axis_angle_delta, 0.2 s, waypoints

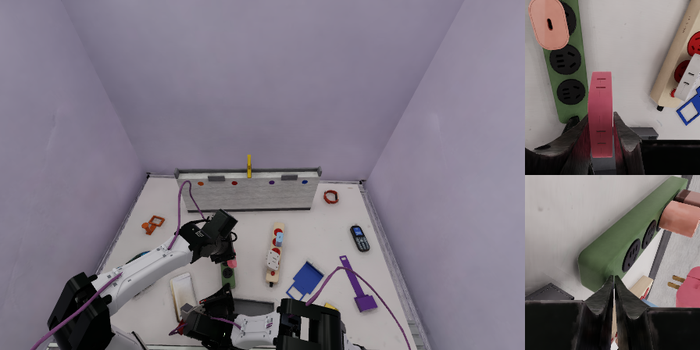R 212 84 40, 80 26 -54, 52 16 84, 0. L 284 69 127, 40 -20 -89, 16 -95 28, 17. Camera -46 -24 880, 69 -1 -72, 1 -100 3

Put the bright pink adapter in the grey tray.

right position: -0.9 -1.0 -2.7; rotation: -0.56 0.80 0.21 5.4; gripper: 0.0
left position: -1.0 0.8 -2.2; rotation: 0.67 0.74 0.00 4.5; gripper: 0.0
